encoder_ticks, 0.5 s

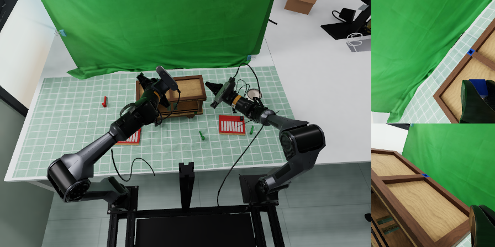R joints 13 93 -44 -46 -50 7, 394 -82 246, 68 72 -8, 70 -62 37, 0. L joints -47 74 -71 49 48 -12, 340 121 333, 86 -9 -51, -44 -62 -64, 16. Camera -170 45 951, 48 -3 -88, -5 -100 1
2196,3111,1553,1530,1477,2130,0,1514,2892,1245,2607,2600,1910,16

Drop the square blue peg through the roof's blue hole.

2196,3111,1553,1530,1477,2130,0,1590,3090,1025,2539,2631,1573,0
